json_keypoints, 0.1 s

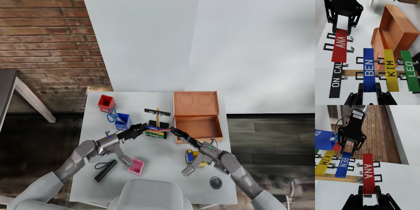R 382 -84 238, 53 85 4, -13 4 99, 24. L 418 44 175, 48 -87 -13, -18 5 -98, 24. Camera 15 -21 1214, 45 1 -89, 2 -100 0
{"right": {"points": [318.8, -186.1, 233.3, 385.0, -85.1, 216.0, 379.5, -83.6, 259.4]}, "left": {"points": [360.7, 148.4, 190.8, 414.2, 45.4, 153.3, 422.3, 43.2, 196.4]}}

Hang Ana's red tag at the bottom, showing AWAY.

{"right": {"points": [317.4, -210.1, 233.0, 370.2, -102.5, 222.0, 365.5, -100.0, 241.3]}, "left": {"points": [369.3, 142.9, 205.9, 426.9, 40.1, 181.1, 430.6, 39.3, 200.8]}}
